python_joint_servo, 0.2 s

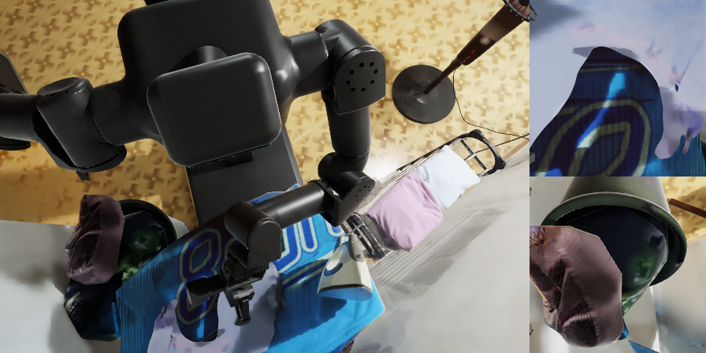R joints 47 -53 58 -62 6 -1 -76, -110 -496 -151, 80 -18 -58, 56 -13 82, 103. L joints -33 8 -71 -112 -20 82 -29, 396 -122 40, 47 -40 -79, -89 -21 -41, 107. Camera 270 11 938, -20 6 -98, 27 96 0
right.servo_j([0.826, -0.928, 1.012, -1.080, 0.111, -0.024, -1.322])
right.gripper.move(0.103)
left.servo_j([-0.574, 0.135, -1.247, -1.959, -0.341, 1.423, -0.509])
left.gripper.move(0.107)

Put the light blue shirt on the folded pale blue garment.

left.servo_j([-0.566, 0.121, -1.228, -1.902, -0.328, 1.384, -0.502])
